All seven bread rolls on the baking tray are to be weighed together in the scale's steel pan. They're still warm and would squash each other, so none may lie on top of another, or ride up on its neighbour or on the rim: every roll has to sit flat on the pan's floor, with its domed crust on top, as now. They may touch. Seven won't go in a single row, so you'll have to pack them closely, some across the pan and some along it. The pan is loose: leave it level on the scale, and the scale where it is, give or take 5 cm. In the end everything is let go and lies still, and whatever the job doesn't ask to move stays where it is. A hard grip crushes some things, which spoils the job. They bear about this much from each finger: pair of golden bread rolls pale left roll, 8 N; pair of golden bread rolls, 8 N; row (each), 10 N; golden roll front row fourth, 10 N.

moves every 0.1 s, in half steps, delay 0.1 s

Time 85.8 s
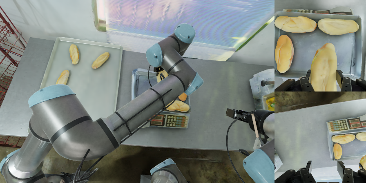C565 R617636298510589545402501520061 L566684360500600500400500502058

L603502451498506501500
L568502465
L539502480
L521504489
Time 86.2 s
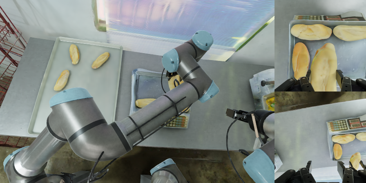C565 R617636298510589545402501520061 L578684355500600500400500505058

L511504494
L505504497
L502504499
hold
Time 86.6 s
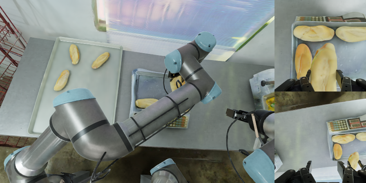C565 R617636298510589545402501520061 L579684354500600500400500505058

hold
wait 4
L497510499
L497522499
L496534500
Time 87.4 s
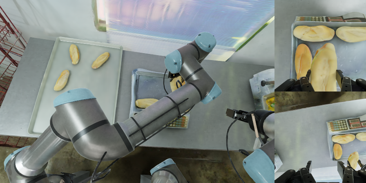C565 R617636298510589545402501520061 L579685354500600499400500505058

L496540500
L496532500
L496534500
L497534499
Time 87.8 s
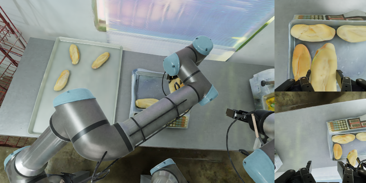C565 R617636298510589545402501520061 L579690354499600499400499505058

L498538501
L498540501
L498542501
L498534501
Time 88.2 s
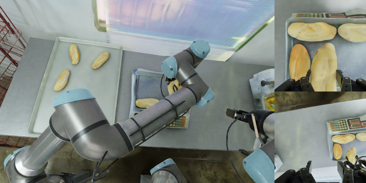C565 R617636298510589545402501520061 L579695354500600499400500505058

L498534501
L498532501
L500532500
L500534500
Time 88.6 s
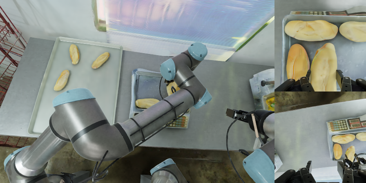C565 R617636298510589545402501520061 L579699354500600500400500505058

L500532500
L500530500
L500528500
L500524500
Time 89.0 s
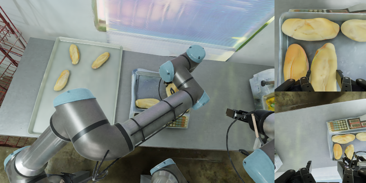C565 R617636298510589545402501520061 L579702354500600500400500505058

L500522500
L500520500
L500518500
L500516500
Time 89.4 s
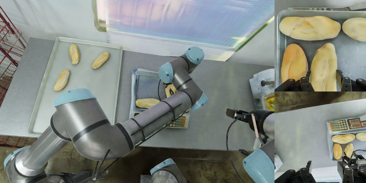C565 R617636298510589545402501520061 L579705354500600500400500505058

L498516501
L498514501
L498512501
L500510500
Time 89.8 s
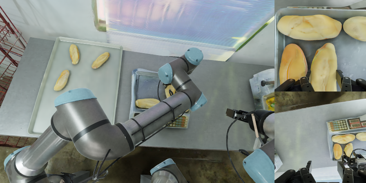C565 R617636298510589545402501520061 L579706354500600500400500505058

L500510500
L500510500
L500510500
L502508499
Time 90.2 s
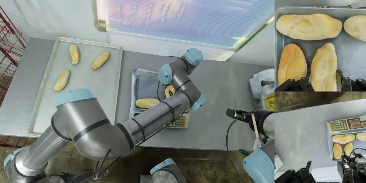C565 R617636298510589545402501520061 L579707354500600500400500505058

L504508500
L506506499
L504504500
L506502499
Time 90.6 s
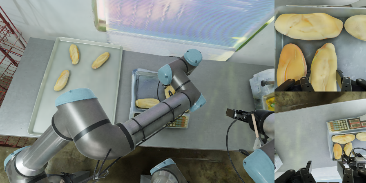C565 R617636298510589545402501520061 L579709354500600499400500505058

L507502501
L507502501
L506502499
L504502500
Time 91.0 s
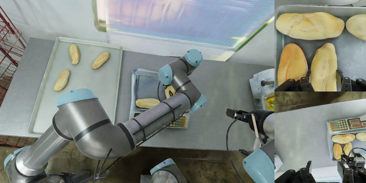C565 R617636298510589545402501520061 L579709354500600500400500505058

hold
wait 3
L500500500500500500508
L500500500500500500508
L497492499500500500508
